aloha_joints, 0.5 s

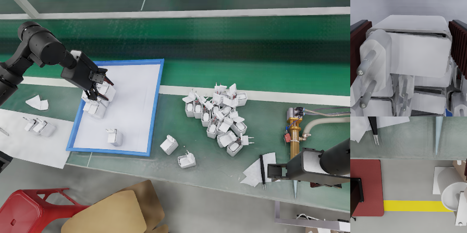R joints -69 62 126 -110 44 141 15, 446 -430 117, 0 3 -100, 0 -100 -3, 86. L joints 2 87 -56 -19 -46 88 63, 697 219 85, 14 0 -99, -98 11 -14, 57. Camera 330 -252 765, 37 24 -90, 17 -97 -18
[0.031, 1.512, -0.969, -0.323, -0.797, 1.531, 1.101, 0.67, -1.211, 1.076, 2.201, -1.920, 0.772, 2.469, 0.255, 1.00]

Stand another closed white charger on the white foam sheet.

[-0.014, 1.487, -0.976, -0.355, -0.806, 1.596, 1.110, 0.62, -1.213, 1.079, 2.201, -1.924, 0.772, 2.472, 0.258, 1.00]
